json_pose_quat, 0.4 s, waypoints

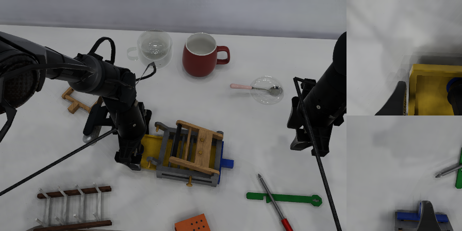R 318 -233 155, 0 10 -99, -100 3 0, 40. L 342 79 21, -8 -13 -99, 99 -9 -7, 84. Camera 8 -16 694, 54 3 -84, 5 -100 0
{"right": {"position": [0.318, -0.233, 0.155], "rotation": [0.036, -0.694, 0.718, 0.038], "gripper": 0.040}, "left": {"position": [0.342, 0.079, 0.021], "rotation": [0.023, 0.735, 0.673, -0.074], "gripper": 0.084}}

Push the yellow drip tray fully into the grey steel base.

{"right": {"position": [0.318, -0.202, 0.128], "rotation": [0.033, -0.694, 0.718, 0.036], "gripper": 0.035}, "left": {"position": [0.345, 0.080, 0.021], "rotation": [0.027, 0.732, 0.677, -0.071], "gripper": 0.099}}
